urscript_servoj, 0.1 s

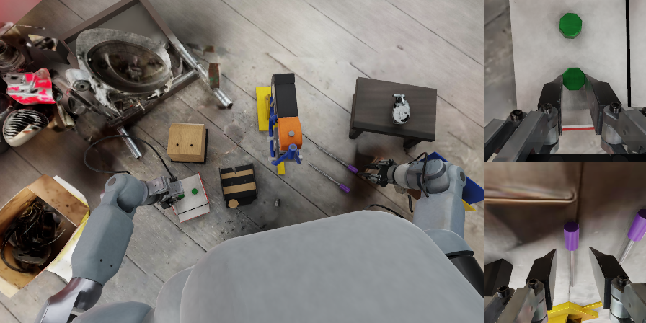R joints -83 71 63 78 149 0 68, 258 -436 57, 36 33 -87, -67 74 0, 30. L joints 63 -52 -1 -81 25 12 57, 315 208 30, 3 -34 -94, -99 -10 0, 19. Camera 102 32 1203, 24 -5 -97, -22 -98 0
servoj([-1.4410, 1.2308, 1.0946, 1.3634, 2.5954, -0.0004, 1.1927]) # right
rq_move(179) # right
servoj([1.0978, -0.9154, -0.0145, -1.4140, 0.4383, 0.2154, 0.9999]) # left
rq_move(206) # left

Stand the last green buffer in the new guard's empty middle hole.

rq_move(178) # right
servoj([1.0951, -0.9204, -0.0114, -1.4071, 0.4406, 0.2105, 0.9968]) # left
rq_move(255) # left
